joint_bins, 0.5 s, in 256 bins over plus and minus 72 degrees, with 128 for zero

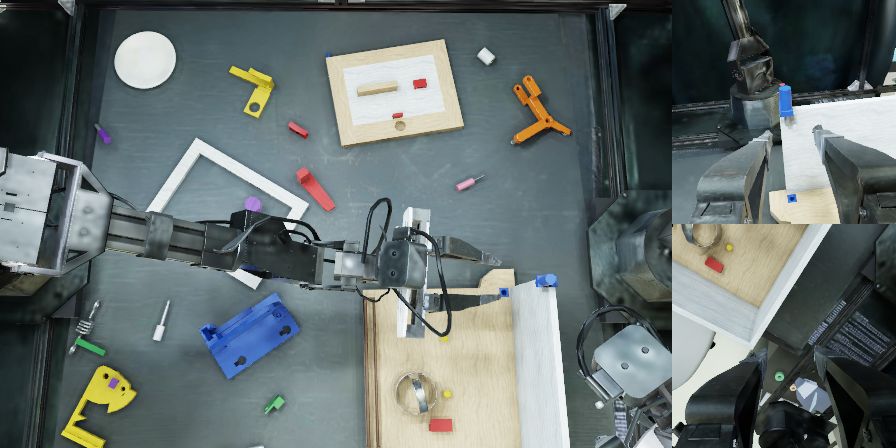R joints 50 -14 7 -5 99 105, -205 -276 277, 9 4 -99, 57 -82 2, 34. L joints -5 31 10 -2 -39 2, -48 -180 184, -7 -100 -2, -100 7 -1, 32. Camera -122 3 857, 20 0 -98, 1 -100 0

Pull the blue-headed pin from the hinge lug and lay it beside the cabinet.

128 128 128 128 128 128 139 128 132 120 128 132 128 126
